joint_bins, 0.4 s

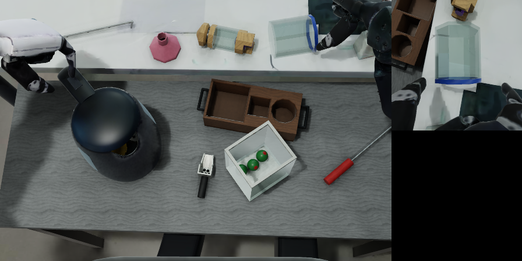R joints -52 -19 9 30 -42 11 46, 608 -139 72, -2 42 -91, 98 17 6, 89, tips -1 81 171, -6 185 176, -10 98 117, -31 99 119, -48 100 120. L joints -56 59 -36 13 3 -15 -57, 458 289 150, -32 -10 -94, 73 -66 -17, 32, tips -8 108 159, -6 166 167, 8 110 110, 33 113 109, 41 115 111. Camera 148 -3 849, 31 9 -95, 5 -100 -8

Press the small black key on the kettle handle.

128 130 122 129 124 125 130 255 128 128 128 128 128 128 128 128 128 128 128 128 128 128 128 123 130 112 133 124 124 137 84 128 128 128 128 128 128 128 128 128 128 128 128 128 128 128
